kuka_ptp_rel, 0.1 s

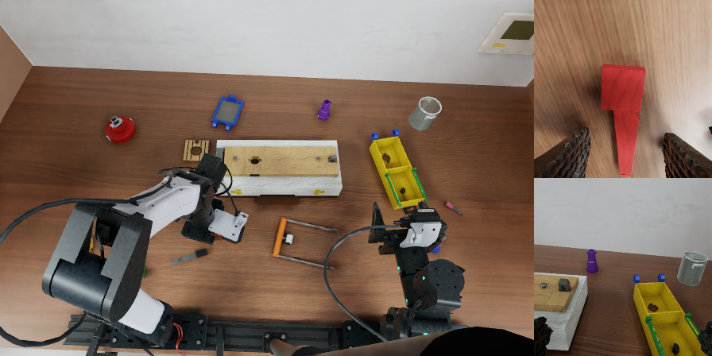R joints -5 2 1 -4 -9 -4, 240 -244 186, 100 6 -8, 7 -100 7, 89. L joints -18 94 46 -42 0 85, 234 169 13, 0 0 -100, -97 23 0, 43. Camera -32 33 836, 45 0 -89, 3 -100 2

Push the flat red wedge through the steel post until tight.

L: PTP_REL {A1 -0.20, A2 0.08, A3 0.09, A4 0.03, A5 0.11, A6 -0.21}
L: GRIP(0.0)
